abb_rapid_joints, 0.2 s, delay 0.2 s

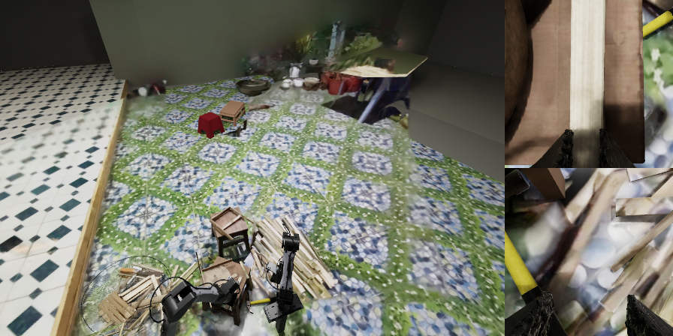R joints -31 131 33 15 -28 -74, 248 -371 147, 32 34 -89, 71 -71 -2, 49. L joints -70 111 58 -15 -11 -25, 162 -54 287, 29 -29 -91, -69 -72 1, 19. Camera -474 53 1710, 74 -28 -61, -36 -93 0
T_ROB_R: MoveAbsJ [-31.0,131.0,33.2,14.5,-27.8,-74.2], vmax, fine, tool0;
T_ROB_R: g_MoveTo 48.8;
T_ROB_L: MoveAbsJ [-70.0,110.7,57.5,-14.8,-10.6,-24.7], vmax, fine, tool0;
T_ROB_L: g_MoveTo 19.0;

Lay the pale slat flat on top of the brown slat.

T_ROB_R: g_MoveTo 49.1;
T_ROB_L: MoveAbsJ [-70.1,110.7,57.7,-14.7,-11.3,-24.7], vmax, fine, tool0;
T_ROB_L: g_MoveTo 0.0;
